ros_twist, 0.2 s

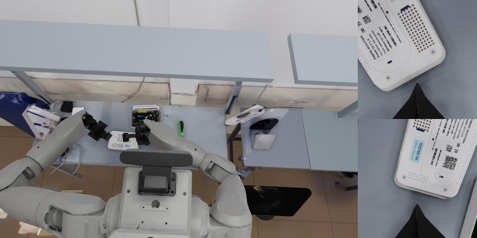R 408 165 58, -9 23 -97, 97 26 -3, 0. L 428 373 34, -16 -29 -94, -85 53 -2, 0. Camera 13 -48 1372, 38 0 -92, 5 -100 2

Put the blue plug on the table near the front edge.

right_twist: {linear: {x: 0.160, y: 0.031, z: 0.089}, angular: {x: -0.06, y: -0.06, z: -0.13}}
right_gripper: {position: 0.015}
left_twist: {linear: {x: -0.009, y: 0.000, z: 0.101}, angular: {x: 0.02, y: -0.07, z: -0.18}}
left_gripper: {position: 0.015}
